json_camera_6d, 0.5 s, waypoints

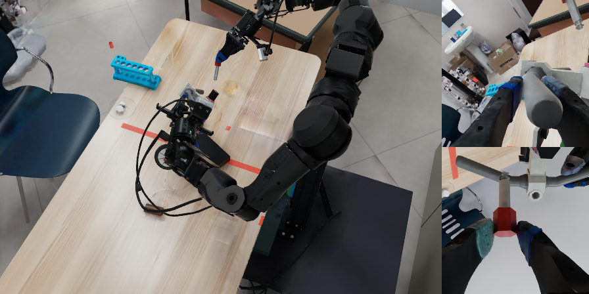R -5 -240 1303, -66 72 21, -3 26 -97, 19. L -86 -131 1242, 5 -78 62, 81 40 44, 15. Camera 1240, 0 -56 -83
{"right": {"position": [-0.005, -0.240, 1.303], "rotation": [0.749, 0.646, 0.150, -0.029, 0.257, -0.966], "gripper": 0.019}, "left": {"position": [-0.086, -0.131, 1.242], "rotation": [0.588, -0.478, -0.653, 0.807, 0.397, 0.437], "gripper": 0.015}}

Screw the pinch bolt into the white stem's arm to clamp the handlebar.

{"right": {"position": [-0.027, -0.243, 1.271], "rotation": [0.545, 0.812, 0.210, -0.023, 0.264, -0.964], "gripper": 0.000}, "left": {"position": [-0.086, -0.130, 1.240], "rotation": [0.593, -0.479, -0.646, 0.804, 0.400, 0.441], "gripper": 0.000}}
